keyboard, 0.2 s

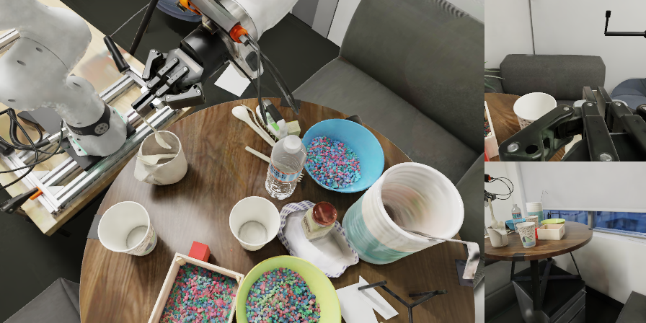R -157 415 308, -71 19 -67, -69 -1 72, 9. Camera 651, 1 89 45, 100 -1 0

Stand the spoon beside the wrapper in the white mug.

> f13 x9
